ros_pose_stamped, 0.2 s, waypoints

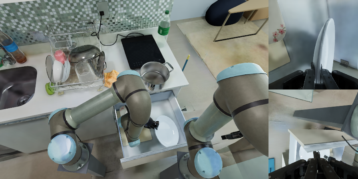R 174 -523 43, -2 53 -85, -38 78 50, 0. L 288 -155 -225, -6 -57 -82, 5 -82 57, 9. Camera -130 3 949, 55 3 -84, 8 -100 2
right_pose: {position: {x: 0.1736, y: -0.5234, z: 0.0433}, orientation: {x: -0.190, y: 0.942, z: 0.274, w: 0.047}}
right_gripper: {position: 0.0003}
left_pose: {position: {x: 0.2881, y: -0.1552, z: -0.2251}, orientation: {x: 0.954, y: 0.015, z: -0.037, w: 0.298}}
left_gripper: {position: 0.0095}

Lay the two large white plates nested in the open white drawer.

right_pose: {position: {x: 0.1737, y: -0.5236, z: 0.0434}, orientation: {x: -0.189, y: 0.942, z: 0.274, w: 0.046}}
right_gripper: {position: 0.0004}
left_pose: {position: {x: 0.2883, y: -0.1592, z: -0.2366}, orientation: {x: 0.953, y: 0.015, z: -0.036, w: 0.300}}
left_gripper: {position: 0.0000}
